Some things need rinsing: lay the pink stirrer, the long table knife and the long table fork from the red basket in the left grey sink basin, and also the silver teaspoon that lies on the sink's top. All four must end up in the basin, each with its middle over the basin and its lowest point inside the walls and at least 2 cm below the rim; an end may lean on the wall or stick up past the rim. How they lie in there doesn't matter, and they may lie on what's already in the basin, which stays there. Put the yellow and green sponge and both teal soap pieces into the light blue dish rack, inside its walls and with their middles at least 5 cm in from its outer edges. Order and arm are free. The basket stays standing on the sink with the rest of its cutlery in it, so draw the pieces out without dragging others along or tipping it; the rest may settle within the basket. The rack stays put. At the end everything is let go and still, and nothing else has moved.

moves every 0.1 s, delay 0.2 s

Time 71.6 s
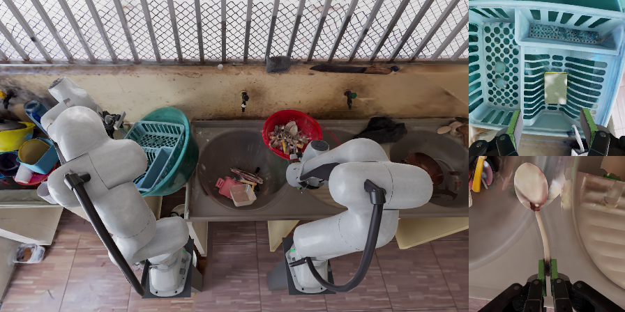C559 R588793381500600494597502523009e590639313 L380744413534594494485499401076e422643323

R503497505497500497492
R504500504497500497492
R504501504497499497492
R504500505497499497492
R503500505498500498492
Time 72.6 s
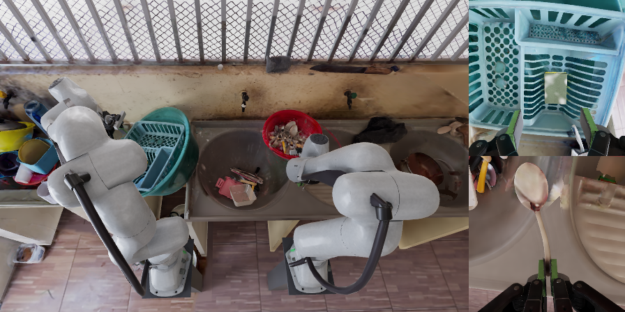C559 R588788382501600492597501523009e590638307 L380744413534594494485499401076e422643323

hold
hold
hold
hold
hold
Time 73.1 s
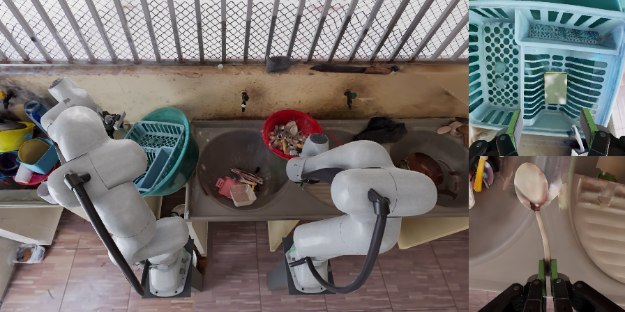C559 R588789382502600491597500523009e590638309 L380744413534594494485500401076e422643323

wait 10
R500500498
R500500498
R500501497
R486501504499497499492
R471500511499494499492
R451500522499491498492
R435500531498489498492
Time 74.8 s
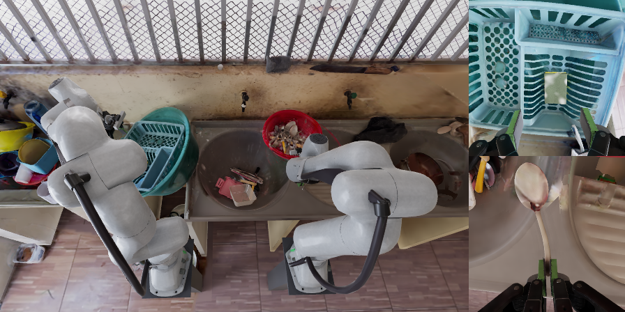C559 R587789383502600492597500524009e590638309 L380744413534594494485500401076e422643323

R425502537497489498492
R421506538495489498492
R421512539494490498492
R421516539493490498492
R424526540493490497492
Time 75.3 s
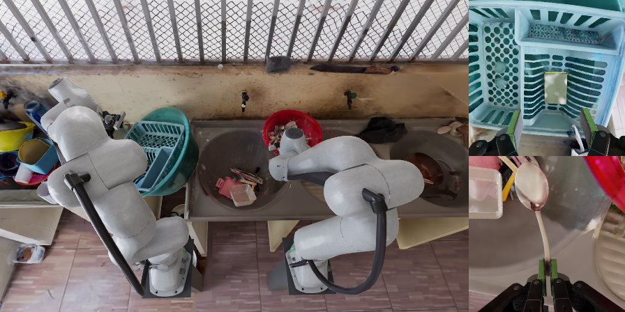C559 R565785391506600496591496540009e585639314 L380744413534594494485500401076e422643323

R427534541493490497492
R437548541494491496492
R445560541494491496492
R459574538494493496492
R468583536495494497492
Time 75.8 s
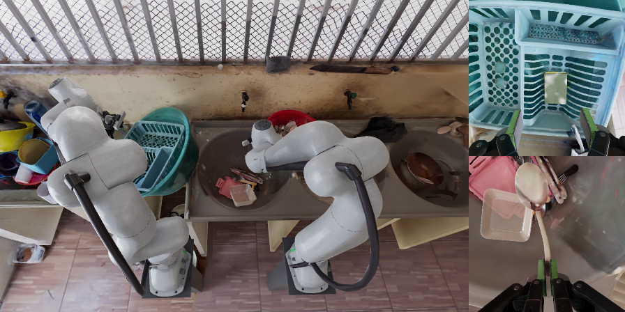C559 R540791403509599495584496554009e575645332 L380744413534594494485500401076e422643323

R479589534496496497492
R486592532497497498492
R492592530498498497492
R495592529499498497492
R496588526499498497492
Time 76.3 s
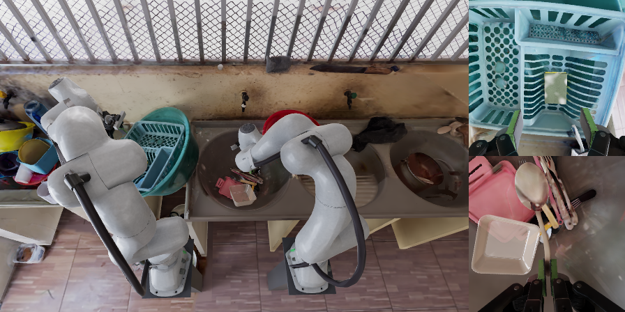C559 R530814413511599491579497561009e565661354 L380744413534594494485500401076e422643323

R496585524499498497492
R497576519500498497492
R499569516500498497492
R501559512
R502551509
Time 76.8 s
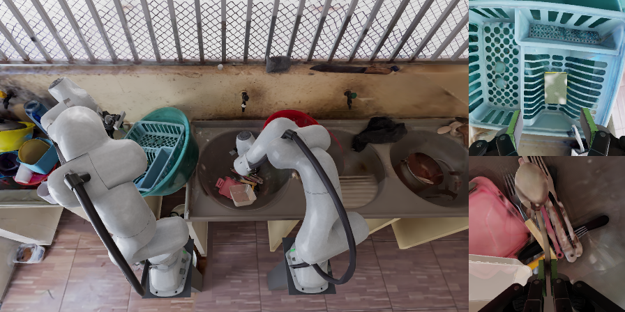C559 R529839420512599491578497563009e559681368 L380744413534594494485500401076e422643323

R502538507
R502528504
R502521502
R503518501
R503517500
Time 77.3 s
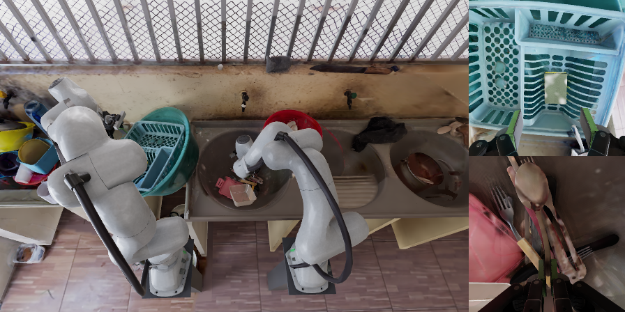C559 R529850423512599491578497563009e557691372 L380744413534594494485500401076e422643323

R504517499
R503517498
R501513499
R500508500
R500502501
